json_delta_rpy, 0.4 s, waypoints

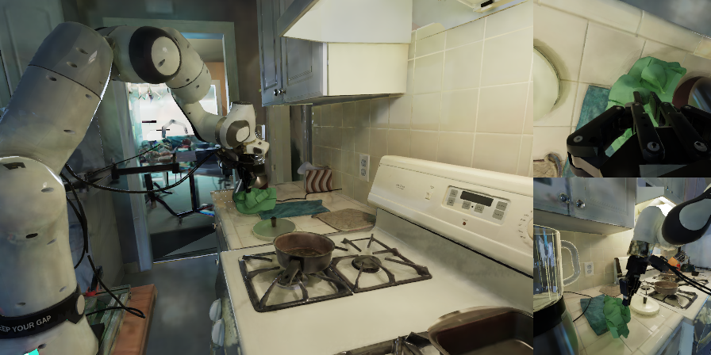R 476 551 123, 5 31 -95, -29 92 28, 11. Camera 288 -536 402, 24 95 -21, 97 -25 -5

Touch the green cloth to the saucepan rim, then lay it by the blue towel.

{"arm": {"position": {"x": -11.0, "y": -19.9, "z": -51.9}, "rotation": {"roll": -1.1, "pitch": 1.6, "yaw": -1.6}, "grip": 0.00}}
